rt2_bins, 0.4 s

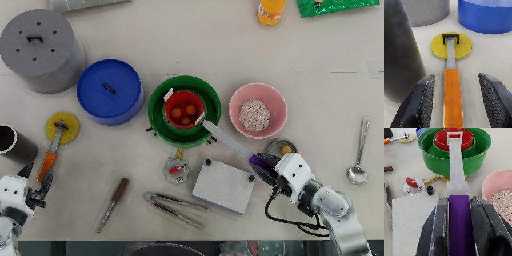R 275 -131 133, 51 78 -36, 84 -55 0, 20. L 230 329 52, 92 -14 -36, -16 -99 -2, 39. Camera 93 -16 923, 29 3 -96, 10 -99 0

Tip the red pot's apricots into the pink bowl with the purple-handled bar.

0 131 131 128 127 129 128 255 128 128 128 128 128 128 129
